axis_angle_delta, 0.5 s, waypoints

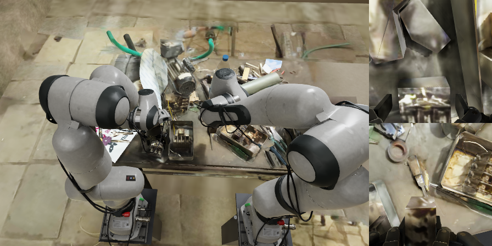R 362 -84 160, -1 0 -100, -28 -96 0, 40. L 294 204 21, -28 -6 -96, -23 -96 13, 89. Camera -197 24 1115, 50 3 -86, 5 -100 -1

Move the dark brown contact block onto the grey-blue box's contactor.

right position: -2.2 8.2 0.2; rotation: 0.01 -0.02 -1.00 37.2; gripper: 0.0
left position: 0.3 -0.1 0.0; rotation: -0.90 0.29 0.32 0.2
